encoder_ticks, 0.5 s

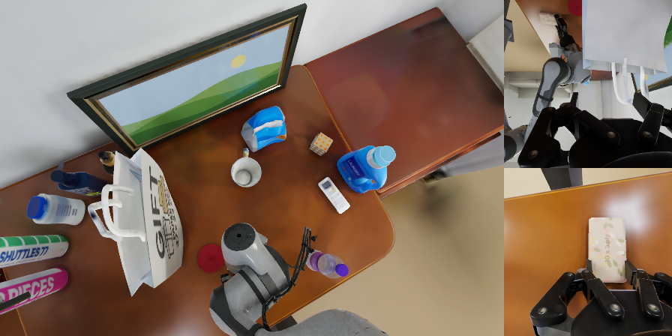R joints 5 22 31 -137 -4 130 20, 281 -58 17, -43 -15 -89, -32 95 -1, 53. L joints -7 -74 31 -160 -23 112 72, 295 281 445, 42 -72 -56, 86 51 0, 88. Camera 448 35 904, 22 -10 -97, 5 -99 12
2106,2294,2395,484,2002,3528,2272,53,1970,1211,2399,226,1781,3319,2870,88

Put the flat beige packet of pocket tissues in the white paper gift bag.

2039,2099,2469,451,2157,3446,2088,13,1970,1211,2399,226,1781,3319,2870,89
